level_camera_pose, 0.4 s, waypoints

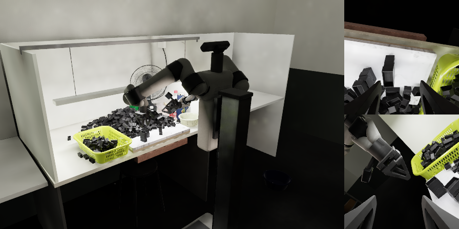R -47 563 1659, -73 -1 -69, -49 70 51, 56. L -174 617 1499, 0 100 -1, -64 -1 -77, 47. Camera 753, 0 34 94, 100 0 0
R488641665427499431451570551056 L457654625500600499436499423047

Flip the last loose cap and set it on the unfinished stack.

R488641665427500432452571552057 L458652623500600499436500423049
